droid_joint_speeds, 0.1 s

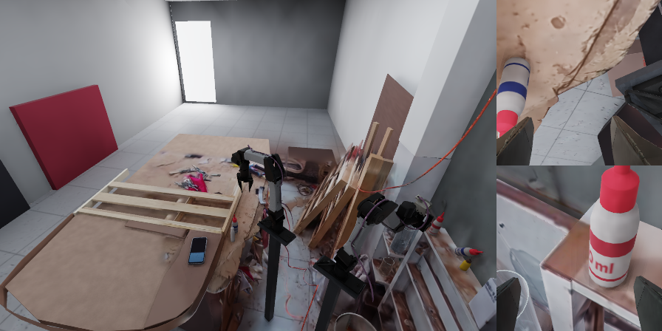R joints -18 102 51 49 7 1, 484 -379 215, 90 -43 -5, -43 -90 0, 67. L joints 89 96 87 -82 0 33, -13 467 201, 0 -2 -100, 82 -57 0, 44. Camera -801 -405 1064, 59 63 -50, 73 -68 0

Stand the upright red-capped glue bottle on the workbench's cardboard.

[0.02, -0.04, -0.04, -0.02, 0.01, -0.02, 0.23, 0.00, 0.00, 0.00, 0.00, 0.00, 0.00, 0.50]
